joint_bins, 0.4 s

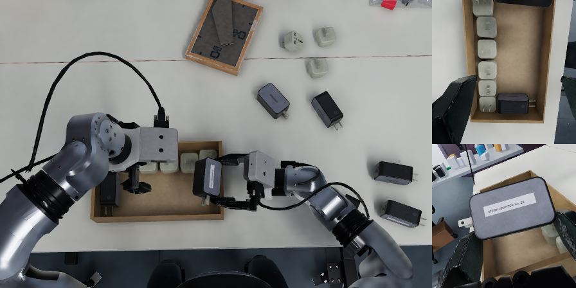R joints -34 -48 42 -2 45 -4 43, 255 9 101, 9 98 -17, 99 -10 -6, 66. L joints -123 74 -101 -10 -50 39 -69, 265 120 172, 0 -30 -95, -100 0 0, 73. Camera 54 11 917, 31 -1 -95, -2 -100 0

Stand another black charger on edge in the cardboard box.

117 152 130 154 126 114 140 172 132 131 137 134 113 120 130 225
